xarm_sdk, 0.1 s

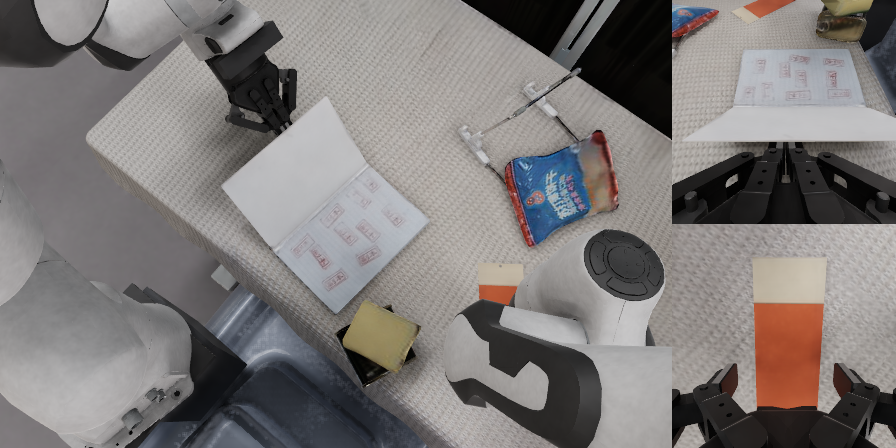R 356 -144 36, -2 -2 -100, -60 80 0, 85. L 371 287 90, -8 -70 -71, -99 11 0, 1. Camera 107 -23 828, 26 21 -94, 63 -78 0
right.set_servo_cartesian([356.3, -143.9, 35.9, -179.8, -1.4, -143.0])
right.set_gripper_position(846)
left.set_servo_cartesian([371.0, 286.9, 90.1, 179.7, -45.0, -96.2])
left.set_gripper_position(13)

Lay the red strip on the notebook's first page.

right.set_servo_cartesian([358.1, -144.6, 10.1, -180.4, -0.3, -143.6])
right.set_gripper_position(847)
left.set_servo_cartesian([371.0, 286.9, 90.1, 179.6, -45.0, -96.1])
left.set_gripper_position(0)
